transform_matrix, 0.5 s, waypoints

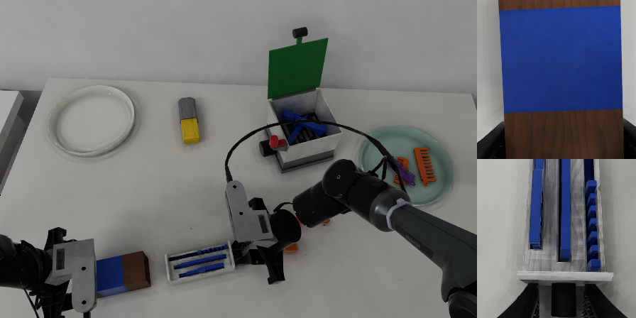R 284 41 22, -18 59 -79, 96 29 0, 28. L 215 303 32, 9 -28 -95, -96 -28 -1, 60. Camera 89 31 688, 50 4 -86, 7 -100 0
right matrix: -0.230 0.957 -0.175 0.284 0.756 0.289 0.587 0.041 0.612 0.003 -0.791 0.022; gripper: 0.028
left matrix: 0.261 -0.961 0.093 0.215 -0.918 -0.277 -0.284 0.303 0.298 -0.011 -0.954 0.032; gripper: 0.060

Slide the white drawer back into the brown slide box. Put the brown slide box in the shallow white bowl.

right gripper: 0.000
left matrix: 0.262 -0.961 0.091 0.214 -0.918 -0.278 -0.284 0.303 0.298 -0.009 -0.954 0.032; gripper: 0.012
